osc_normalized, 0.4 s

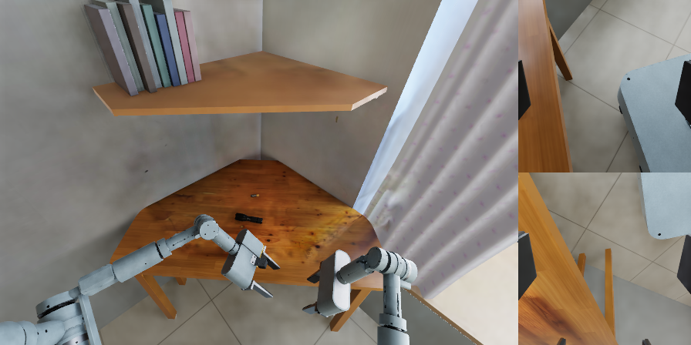R 358 -165 109, 10 33 -94, -96 29 0, 88. L 398 -39 118, -21 -66 -72, -96 29 1, 88. Base. Head 0 41. Camera 70 0 875, 76 1 -66, 1 -100 1

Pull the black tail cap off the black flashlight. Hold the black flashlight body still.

[0.000, 0.000, 0.000, 0.000, 0.000, 0.000, -0.98, 0.000, 0.000, 0.000, 0.000, 0.000, 0.000, -0.99, 0.123, 0.017, 0.011, 0.000, 0.000]
